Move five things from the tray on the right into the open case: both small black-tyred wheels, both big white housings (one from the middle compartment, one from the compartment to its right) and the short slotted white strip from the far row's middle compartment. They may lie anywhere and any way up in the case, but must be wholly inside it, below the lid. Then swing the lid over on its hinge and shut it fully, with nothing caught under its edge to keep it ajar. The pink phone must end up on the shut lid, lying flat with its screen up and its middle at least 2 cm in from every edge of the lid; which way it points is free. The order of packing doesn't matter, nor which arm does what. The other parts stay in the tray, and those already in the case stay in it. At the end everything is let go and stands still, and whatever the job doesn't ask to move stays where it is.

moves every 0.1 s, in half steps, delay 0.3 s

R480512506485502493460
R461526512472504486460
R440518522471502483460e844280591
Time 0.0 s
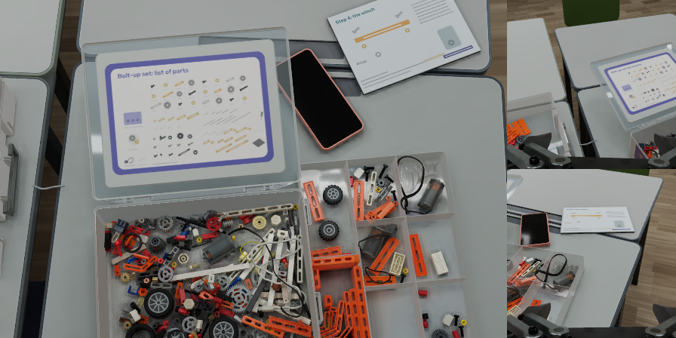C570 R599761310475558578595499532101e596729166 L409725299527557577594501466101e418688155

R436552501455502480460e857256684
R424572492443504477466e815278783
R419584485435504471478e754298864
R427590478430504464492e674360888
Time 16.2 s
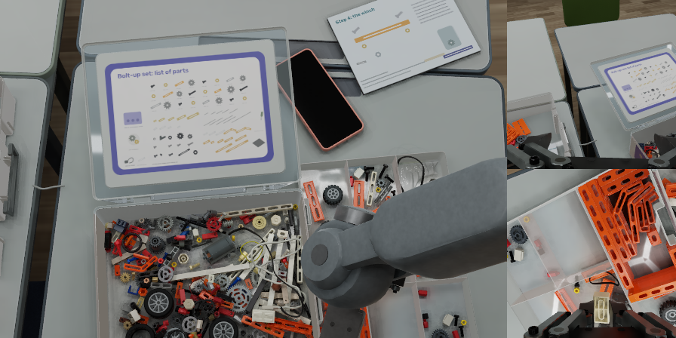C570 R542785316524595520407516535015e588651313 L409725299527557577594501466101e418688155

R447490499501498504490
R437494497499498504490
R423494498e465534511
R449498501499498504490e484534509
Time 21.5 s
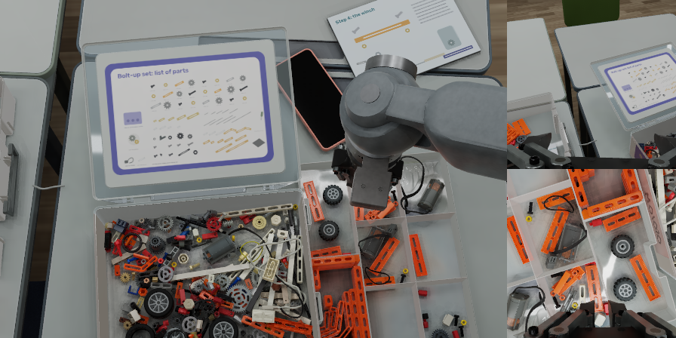C570 R539785346502600503402501521014e609669309 L409725299527557577594501466101e418688155

R512510511
R510506508500500502500e511514496
R508506508e511514496
R507506508498500502500
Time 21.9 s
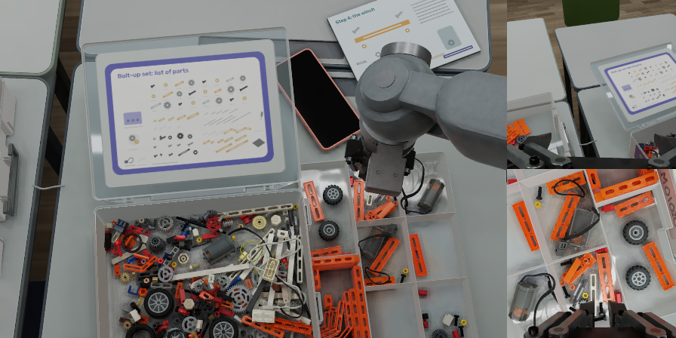C570 R543788349502600501402501521014e610670309 L409725299527557577594501466101e418688155

R507504508
R507504508
R503502505
R502502500
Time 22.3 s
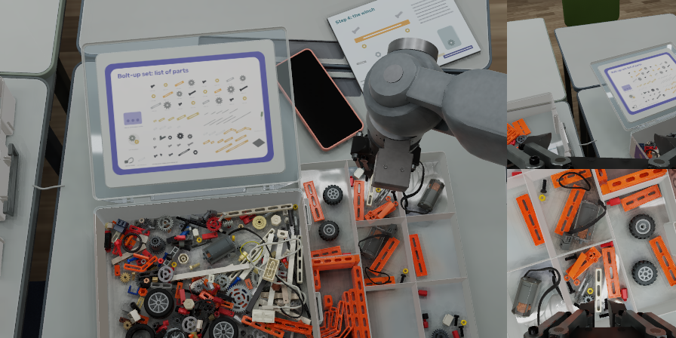C570 R545789351501600501402501521014e611672308 L409725299527557577594501466101e418688155

hold
hold
hold
R500520500
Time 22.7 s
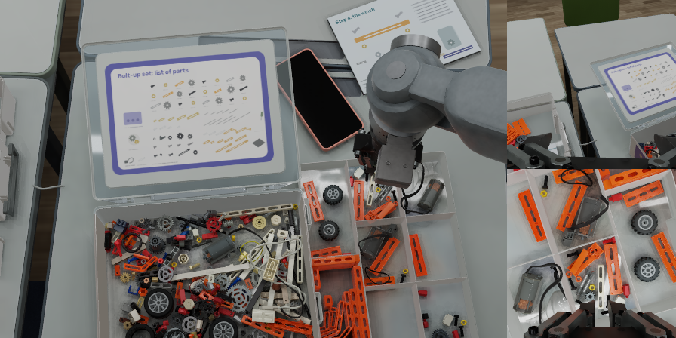C570 R546789352501600501402501521014e611673308 L409725299527557577594501466101e418688155

R500538502
R502550498
R500548498
R500540498
R500532500e498528500
R502522502e500522498
